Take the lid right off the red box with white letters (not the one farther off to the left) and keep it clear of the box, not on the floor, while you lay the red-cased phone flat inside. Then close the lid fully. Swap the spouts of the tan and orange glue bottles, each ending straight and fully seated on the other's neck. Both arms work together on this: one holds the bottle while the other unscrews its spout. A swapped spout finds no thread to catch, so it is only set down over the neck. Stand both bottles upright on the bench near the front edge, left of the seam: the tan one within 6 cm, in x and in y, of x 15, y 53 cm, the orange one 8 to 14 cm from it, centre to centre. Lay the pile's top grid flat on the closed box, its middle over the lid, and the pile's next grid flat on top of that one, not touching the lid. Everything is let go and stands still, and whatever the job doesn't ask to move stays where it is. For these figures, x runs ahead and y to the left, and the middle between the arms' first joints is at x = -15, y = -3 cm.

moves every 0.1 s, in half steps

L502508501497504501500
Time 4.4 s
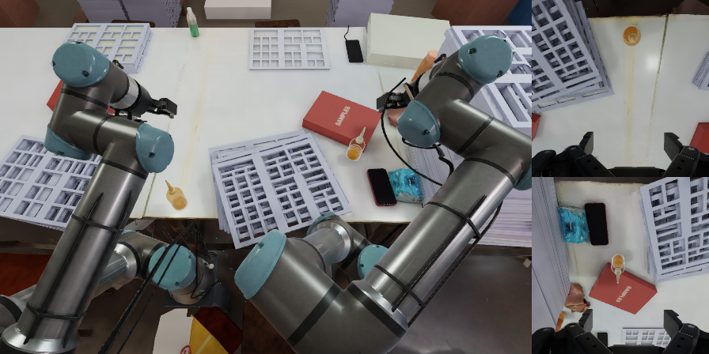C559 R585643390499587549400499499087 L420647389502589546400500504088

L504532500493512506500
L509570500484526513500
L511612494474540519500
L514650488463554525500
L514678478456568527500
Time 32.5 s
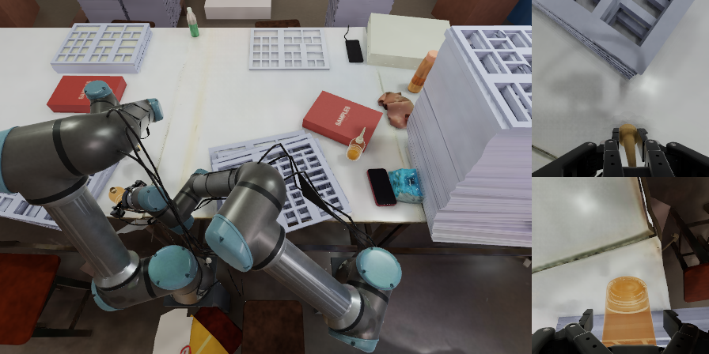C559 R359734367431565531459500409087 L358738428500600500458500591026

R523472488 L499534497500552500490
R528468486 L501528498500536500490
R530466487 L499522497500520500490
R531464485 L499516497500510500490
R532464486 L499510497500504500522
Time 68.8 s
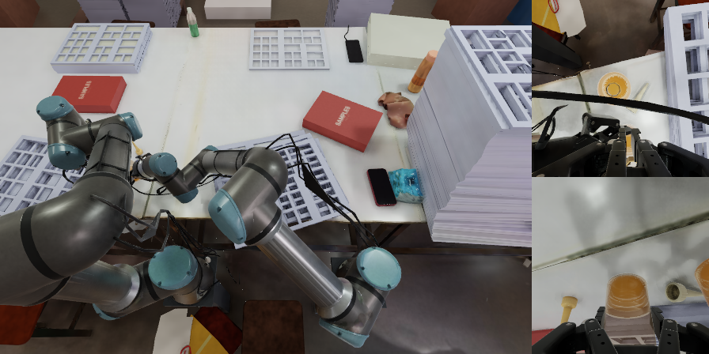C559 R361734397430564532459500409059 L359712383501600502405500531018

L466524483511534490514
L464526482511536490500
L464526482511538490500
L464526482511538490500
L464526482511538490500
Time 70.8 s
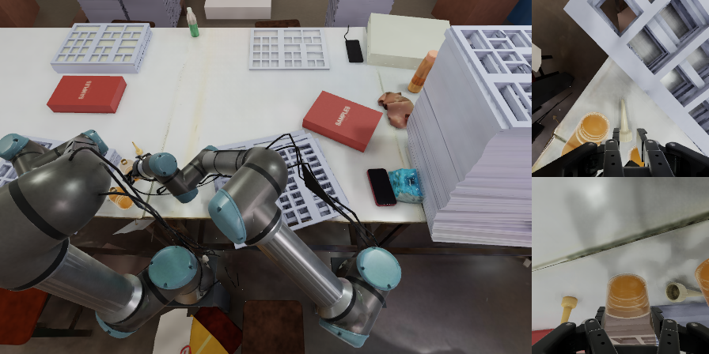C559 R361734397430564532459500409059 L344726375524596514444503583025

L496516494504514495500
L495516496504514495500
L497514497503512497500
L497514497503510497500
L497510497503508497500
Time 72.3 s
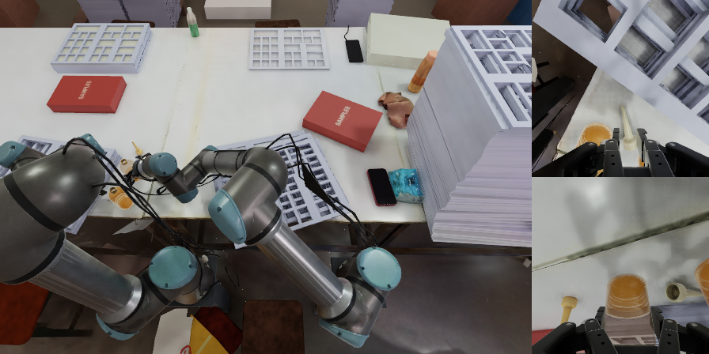C559 R361734397430564532459500409059 L343731373530594514456501590025

L497508497503506499500
L497506497503506499500
L499504497
hold
hold
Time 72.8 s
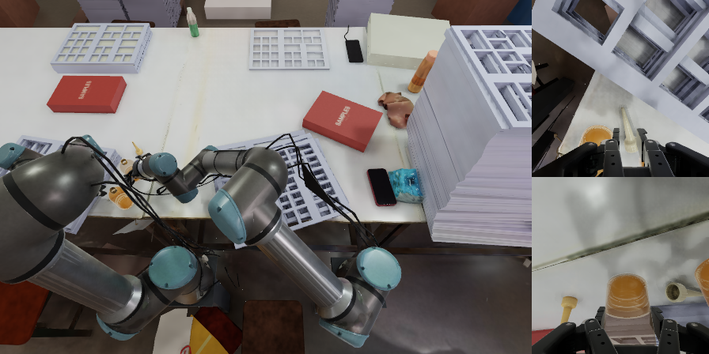C559 R361734397430564532459500409059 L343732373531594514459500591025

hold
hold
L504512502
L507524503
L511534505
L515542506
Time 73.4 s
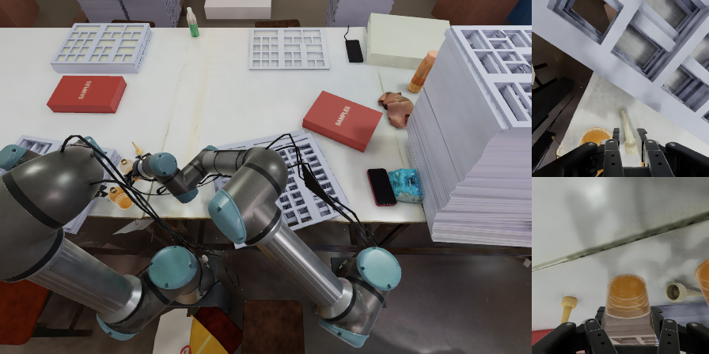C559 R361734397430564532459500409059 L343734373531594514459500591025

L516544509
L516546509
L517546507
L517546507
L515540506
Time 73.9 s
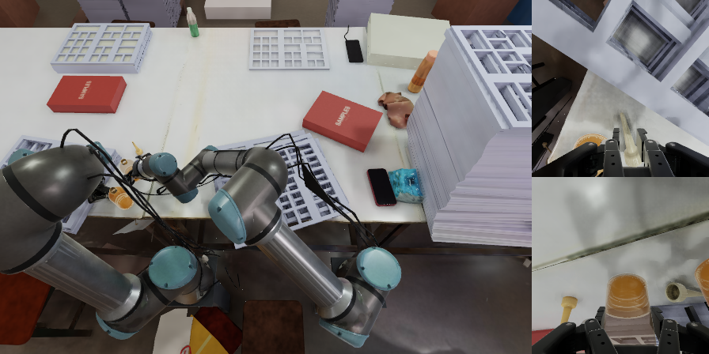C559 R361734397430564532459500409059 L345741374531594514459500591025

L513532506
L509522504
L507516503
L506510501
L504506500
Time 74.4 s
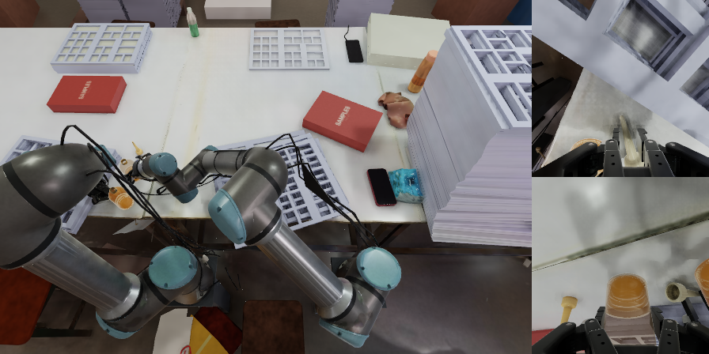C559 R361734397430564532459500409059 L346744375531594514459500591025

L504504500498500499475
L504502500498500499475
L502502501498500499475
hold
L500502500500500500486
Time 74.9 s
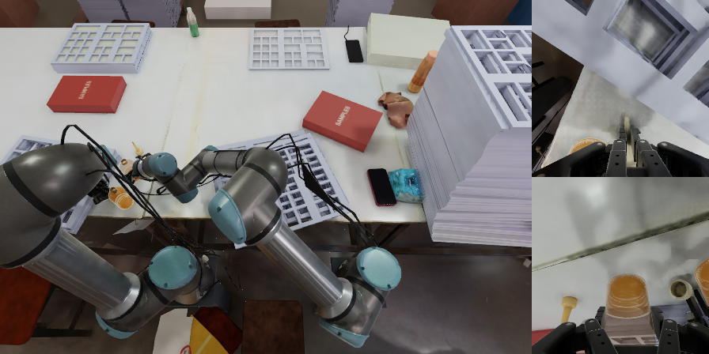C559 R361734397430564532459500409059 L347744375531594514459500591010

L500500500500500500490
L496490498500500500490
L493478497500500500490
L489466495
L486456496
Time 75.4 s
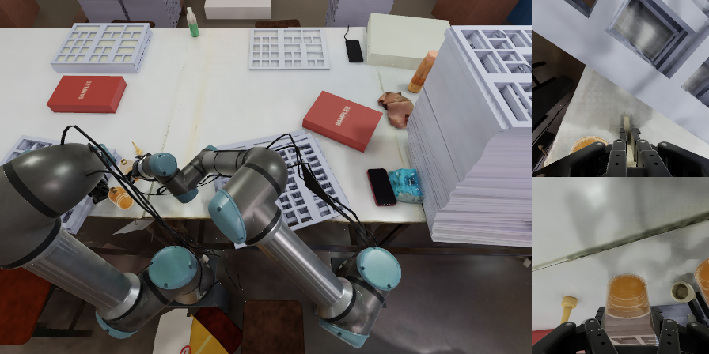C559 R361734397430564532459500409059 L347743374532594513459501591010

L485452495
L485450495
L485448495
L485448495
L485448495
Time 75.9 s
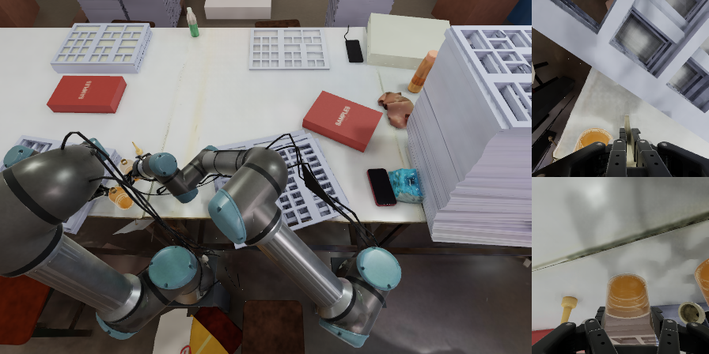C559 R361734397430564532459500409059 L345736374532594513459501591010

L485448494
L485448494
L487448494
L487448494
L486448496
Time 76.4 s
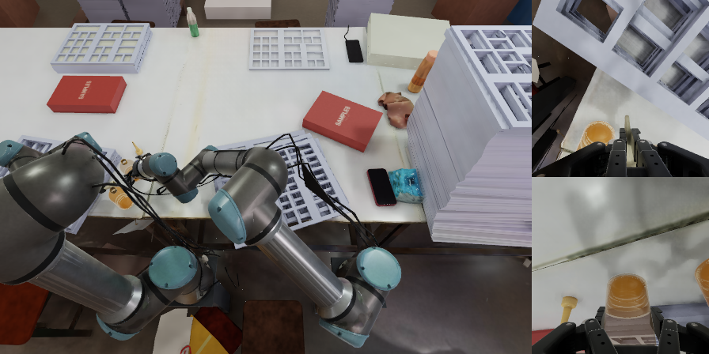C559 R361734397430564532459500409059 L343729373532594513459501591010

L488458497
L492470499
L494480498
L496488498
L496492498
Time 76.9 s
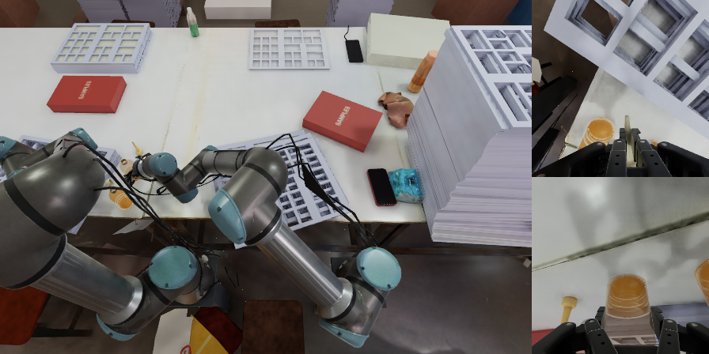C559 R361734397430564532459500409059 L342725373532594513459501591010

L496494500
L496496500
hold
hold
hold
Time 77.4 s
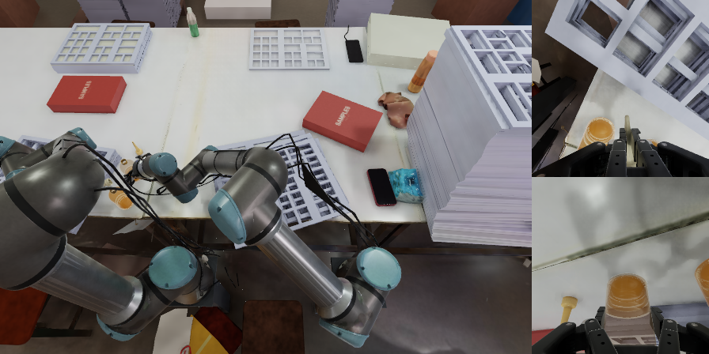C559 R361734397430564532459500409059 L342724373531594514459500591010

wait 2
L498502504496500500490
L492502509483498504490
L480502522466498509490
L467498536445498517490
L454488552425498527490
L443470571413500541490
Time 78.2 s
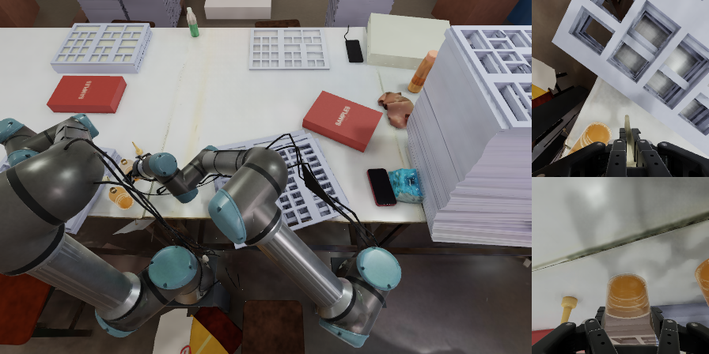C559 R361734397430564532459500409059 L338724376525597495457516589010

L437448590406504555490
L435424611407510569490
L437402630414516578490
L444390644425520583490
L456386647439524580490
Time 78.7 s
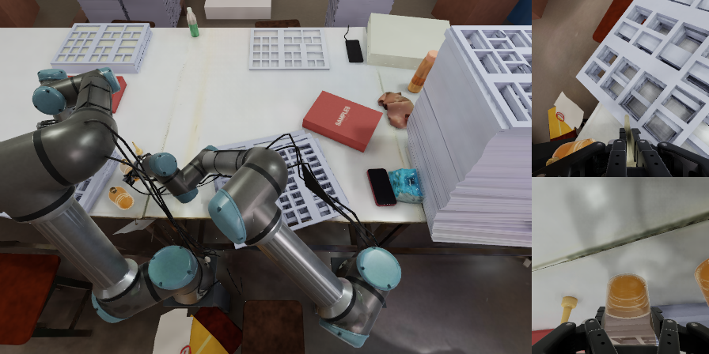C559 R361734397430564532459500409059 L328713392492587451451540578010

L471396638454524572490
L482416612468522554490
L491444577480516535490
L497468547489510521490
L500484526495506511490
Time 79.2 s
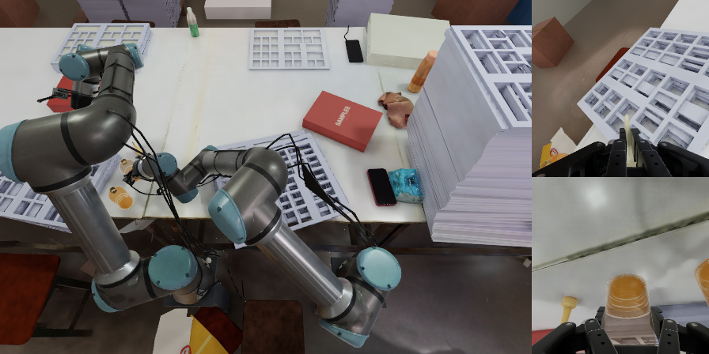C559 R361734397430564532459500409059 L325701407466572440448539576010

L501494513498502506490
L501498507
hold
hold
hold
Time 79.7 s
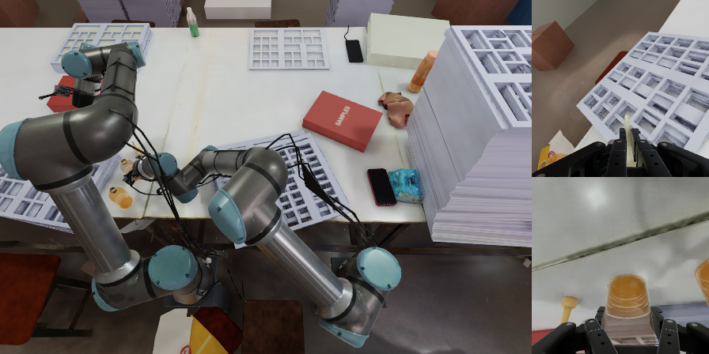C559 R361734397430564532459500409059 L325700409464571439448538576010

hold
L505510509498504506490
L520532535491510520490
L544562574487522540490
L577592618486538564490
L613614658488554582490
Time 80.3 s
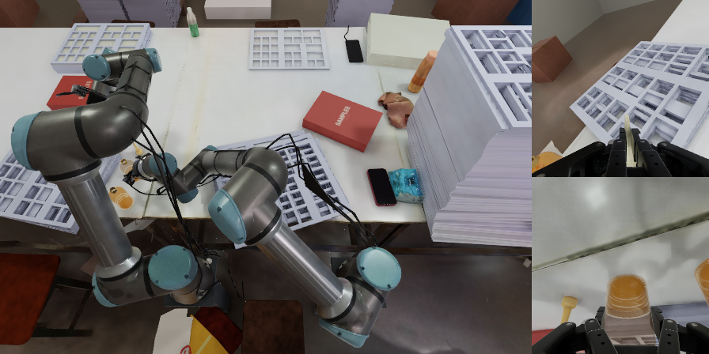C559 R361734397430564532459500409059 L330707416449562440448534578010

L644624686497570592490
L622598651501558572490
L637594651508564567490
L636584635513562556490
L620570611513554545490
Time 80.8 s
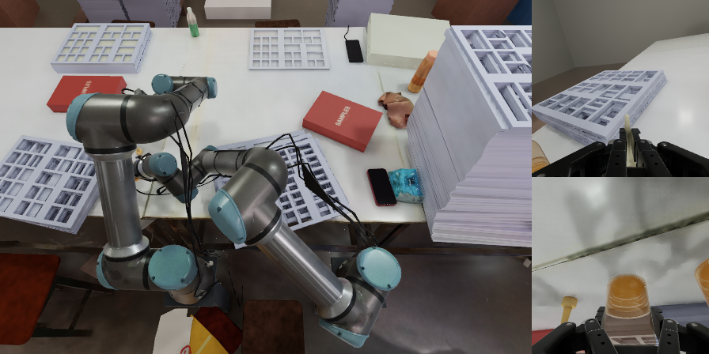C559 R361734397430564532459500409059 L349722440414535462466516593010

L589550577511540531490
L556532546507524518490
L531518524504512511490
L515508511502506505490
L506504502
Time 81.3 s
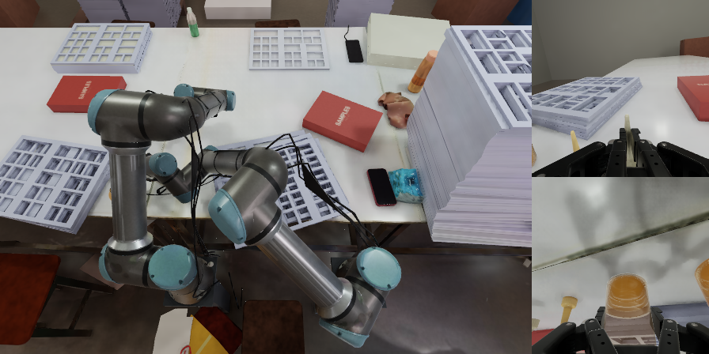C559 R361734397430564532459500409059 L358727448407526475477510597010

hold
hold
hold
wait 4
L500508500
L500518500
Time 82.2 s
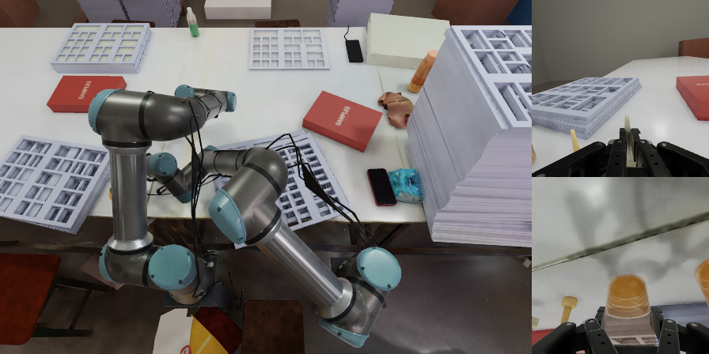C559 R361734397430564532459500409059 L358727448406526476478510597010

L500528500
L500536500
L498536499
L498532499
L498526499
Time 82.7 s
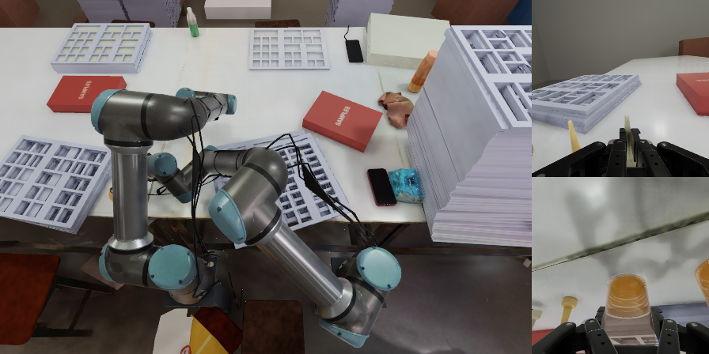C559 R361734397430564532459500409059 L358731448406526476478509597010

L500518500
L500514500498500499538
L500510500498500499538
L500508500498500499538
L501506498500500500538
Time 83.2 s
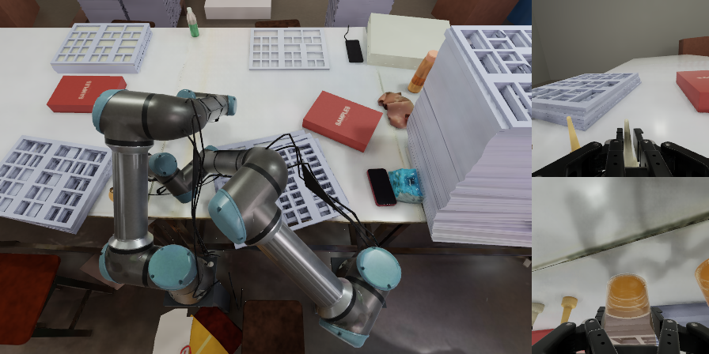C559 R361734397430564532459500409059 L358733448406526476478510597025

L499506497500500500531
L499504497500500500515
L508502501
L518498503
L527494507
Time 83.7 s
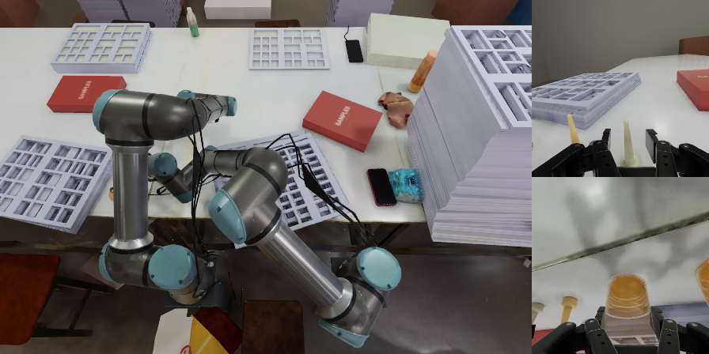C559 R361734397430564532459500409059 L359734448406526476478510597048

L535490511
L530490511
L528488510
L526488509
L526488509
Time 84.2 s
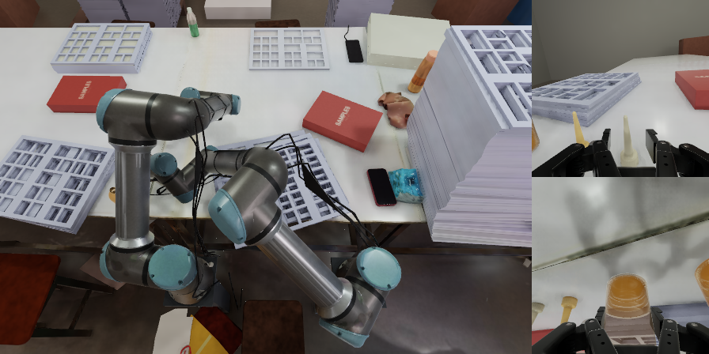C559 R361734397430564532459500409059 L363732449406526476478510597048

L525482508
L525476508
L521468507
L517460507
L511454505
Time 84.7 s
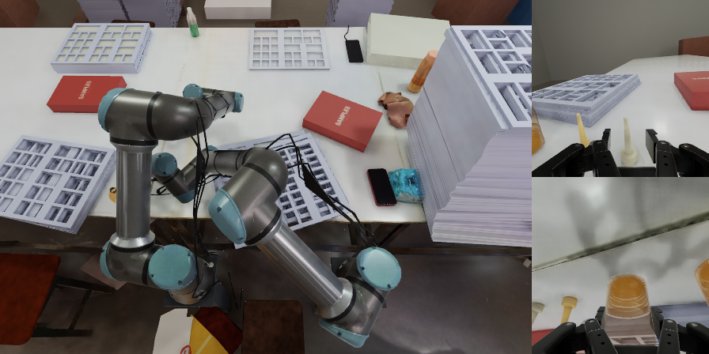C559 R361734397430564532459500409059 L365730450406526476478510597048

L508452506
L505462504
L505472504
L503482503
L503488503
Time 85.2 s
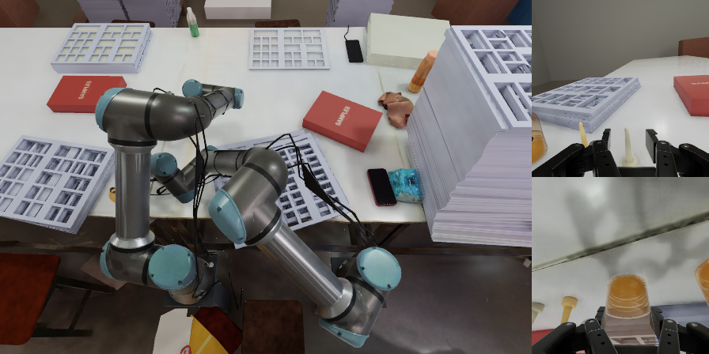C559 R361734397430564532459500409059 L366725450406526476478510597048

L503490503
L503492503
L501494503
hold
hold
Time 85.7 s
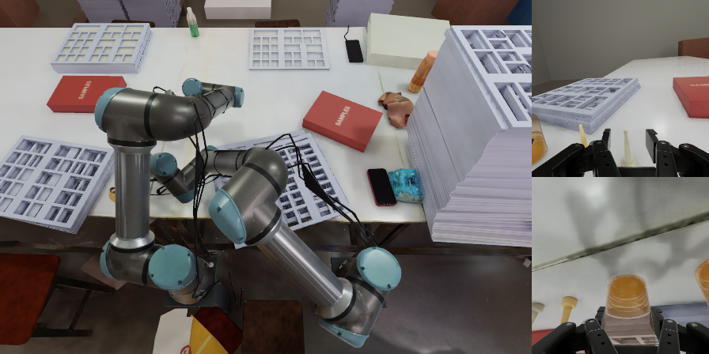C559 R361734397430564532459500409059 L366724450406526476478510597048

hold
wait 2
L502504501506496487500
L506504502512492472500
L507504503517488460500
L507504503521486450500
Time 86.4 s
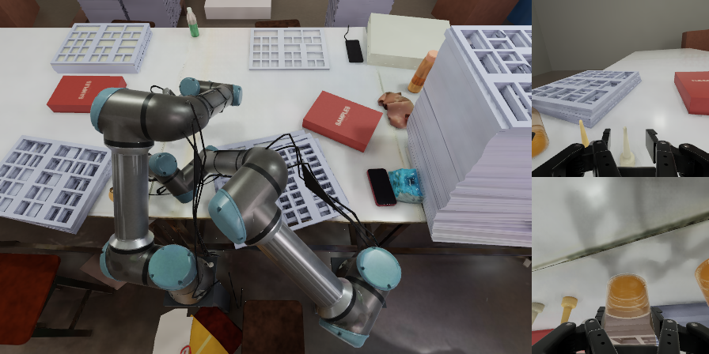C559 R361734397430564532459500409059 L367724451409533475477508597048

L508502506525486448500
L509502508526486446500
L509502508526486444500
L511502509526486444500
L511500509527486442500
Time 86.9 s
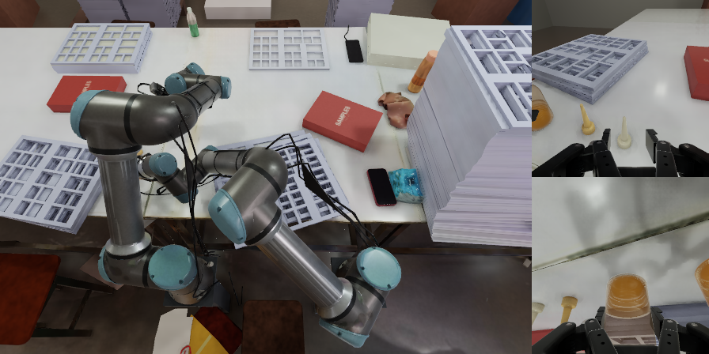C559 R361734397430564532459500409059 L369725452426562475470502595048

L511500509527486442500
L511500509527486442500
L511500509526486444500
L508500506519490456500
L508500506517490460500
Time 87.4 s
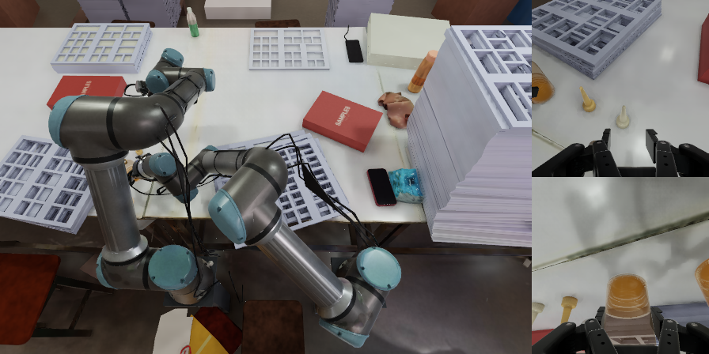C559 R361734397430564532459500409059 L370725453448583480463499593048

L508500506517492461500
L507500505515492465500
L507498505518492464500
L507500505518490464500
L507500505518490464500
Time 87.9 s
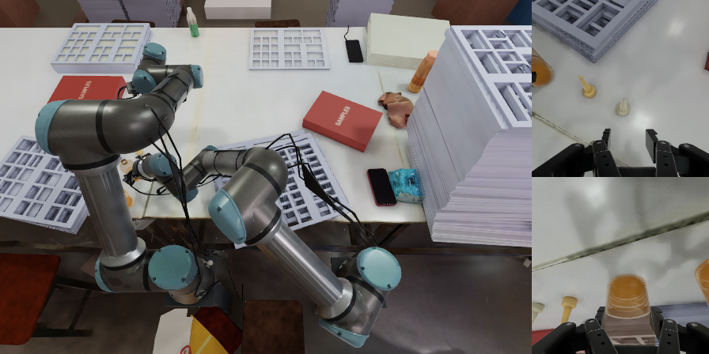C559 R361734397430564532459500409059 L372724454466593486459498591048

L507500505517490461500
L508500506517490461500
L509498504517490461500
L508498506517490461500
L507498505517490461500
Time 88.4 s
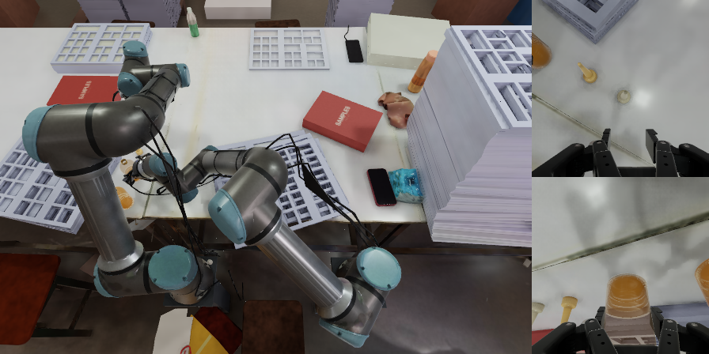C559 R361734397430564532459500409059 L373724455485599493454499589048

L507498505519490462500
L506498502515494471500
L504500502509496480500
L503500499505498489500
L501500498502498494500
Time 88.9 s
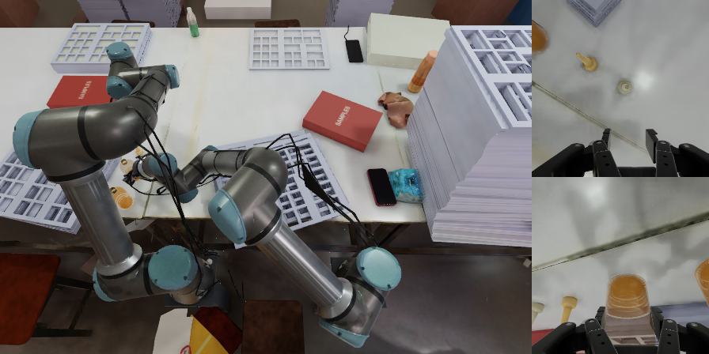C559 R361734397430564532459500409059 L374724456499600500451500587048

hold
hold
hold
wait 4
L469538487
L413608454
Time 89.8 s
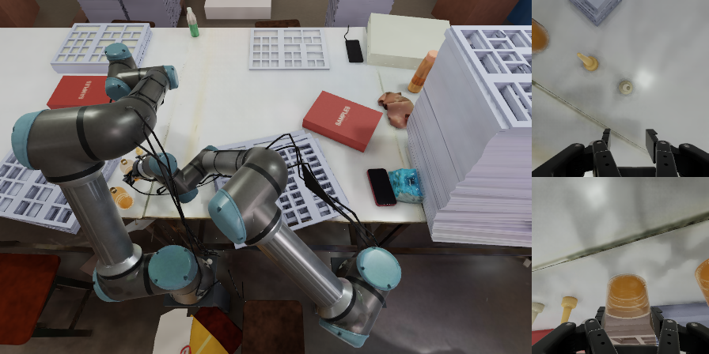C559 R361734397430564532459500409059 L373725455500600500450500587048

L386642436
L399630441
L429594456
L460556472
L480530485
